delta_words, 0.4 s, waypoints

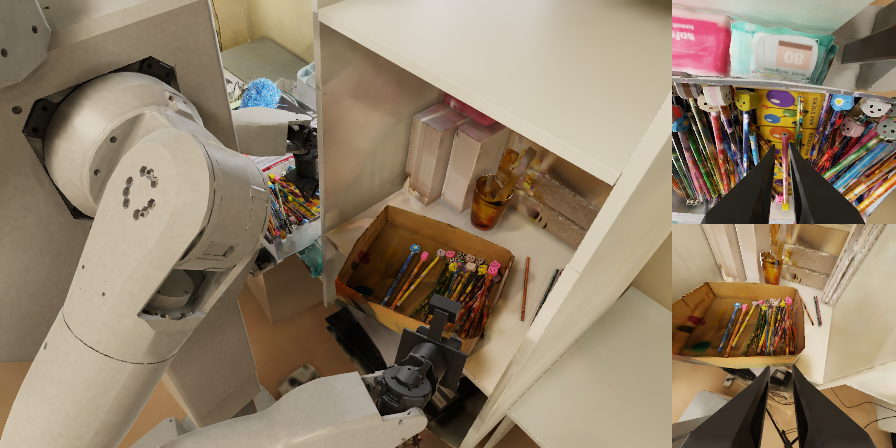R 184 711 397, 47 50 73, 86 -9 -50, 26. L -77 891 930, 1 100 -1, -71 0 -71, 17. Camera 1053, 0 73 68, 100 0 0

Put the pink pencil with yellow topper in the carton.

R tipaway 0 open 1 L down 4 near 1 tipaway 0 close 17
